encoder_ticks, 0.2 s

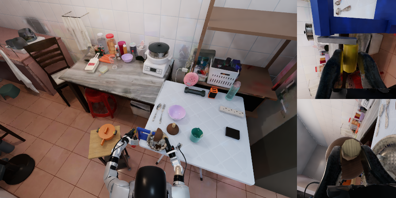R joints -4 -2 -6 7 75 23 26, 349 -96 113, 90 37 21, 29 -15 -95, 26. L joints -26 35 -14 25 51 -19 -16, 416 143 82, 85 -40 -34, -33 10 -94, 20. Camera -66 -7 1034, 65 4 -76, 4 -100 -2
2008,2027,1985,2128,2904,2305,2341,26,1749,2443,1887,2327,2625,1827,1868,20

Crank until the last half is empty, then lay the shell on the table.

2002,2031,1998,2124,2906,2319,2343,0,1662,2409,1867,2399,2621,1814,1845,0
